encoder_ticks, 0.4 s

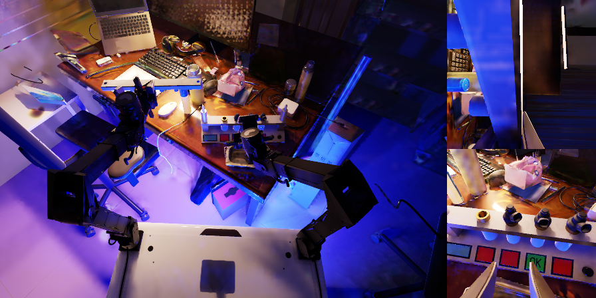R joints 39 86 46 14 26 13, 385 -84 125, 89 18 -43, 20 -98 -1, 35. L joints -8 80 55 27 0 -89, 460 249 285, 99 -10 -1, 1 1 100, 17. Camera -177 -36 839, 56 3 -83, 5 -100 -1
2488,3031,2574,2213,2344,2193,35,1962,2960,2670,2351,2043,1032,17

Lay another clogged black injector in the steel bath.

2454,3161,2487,2667,2292,2064,35,1962,2960,2670,2351,2043,1032,0
